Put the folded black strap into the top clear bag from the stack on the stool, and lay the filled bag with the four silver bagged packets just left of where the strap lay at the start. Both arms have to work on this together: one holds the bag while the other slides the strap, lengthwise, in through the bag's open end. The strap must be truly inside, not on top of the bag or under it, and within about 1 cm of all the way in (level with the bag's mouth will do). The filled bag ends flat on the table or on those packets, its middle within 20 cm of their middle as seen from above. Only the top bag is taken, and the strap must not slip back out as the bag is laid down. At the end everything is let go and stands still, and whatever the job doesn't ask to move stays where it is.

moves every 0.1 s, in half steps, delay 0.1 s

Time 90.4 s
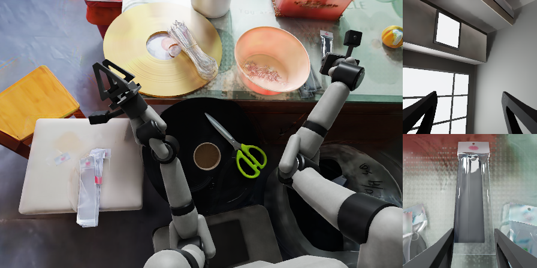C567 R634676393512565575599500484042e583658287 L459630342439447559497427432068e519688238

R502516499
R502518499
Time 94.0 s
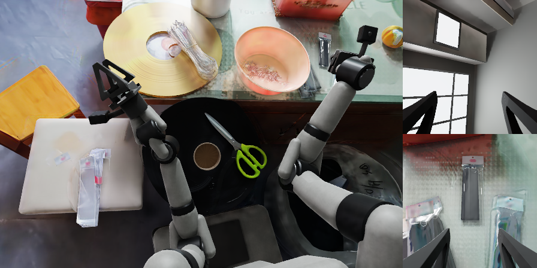C567 R632662383513564575599500483051e585662286 L459630342439447559497427432068e519688238

hold
hold
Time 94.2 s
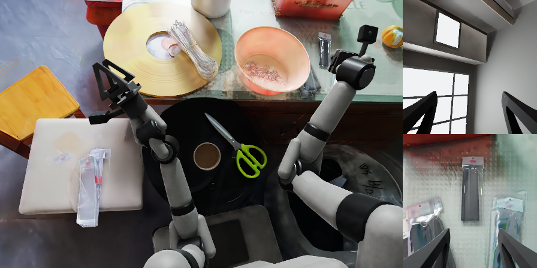C567 R632661383513564575599500483051e585662286 L459630342439447559497427432068e519688238

hold
hold
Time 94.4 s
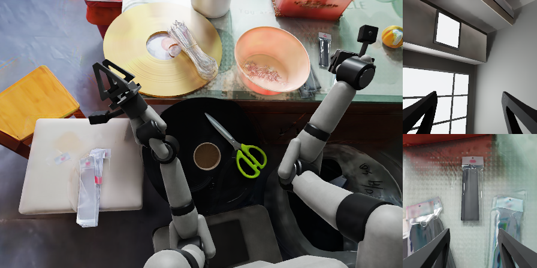C567 R632661383513564575599500483051e585662286 L459630342439447559497427432068e519688238

hold
hold
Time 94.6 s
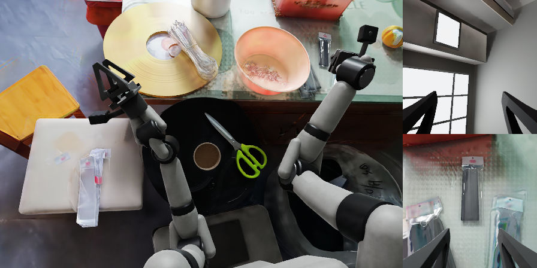C567 R632661383513564575599500483051e585662286 L459630342439447559497427432068e519688238

hold
hold
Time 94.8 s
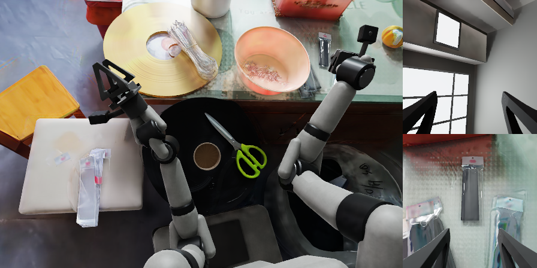C567 R632661383513564575599500483051e585662286 L459630342439447559497427432068e519688238

hold
hold
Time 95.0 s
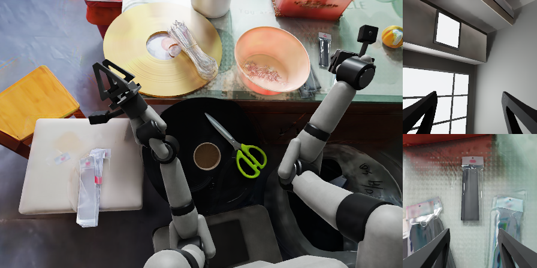C567 R632661383513564575599500483051e585662286 L459630342439447559497427432068e519688238

hold
hold
